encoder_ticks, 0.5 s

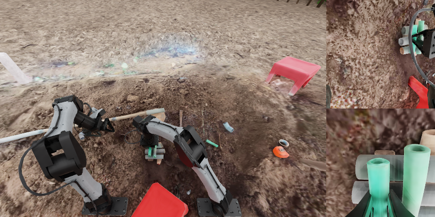R joints 49 135 111 -66 -1 49, 298 76 42, -2 0 -100, 0 -100 0, 16. L joints 23 101 90 -88 29 25, 298 302 201, 7 -50 -86, -3 -86 50, 96. Camera -90 8 835, 66 -1 -75, 1 -100 2
2604,3587,3305,1298,2037,2600,16,2307,3199,3076,1047,2379,2337,96

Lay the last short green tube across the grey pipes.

2604,3583,3309,1294,2040,2596,31,2307,3199,3076,1047,2379,2337,96
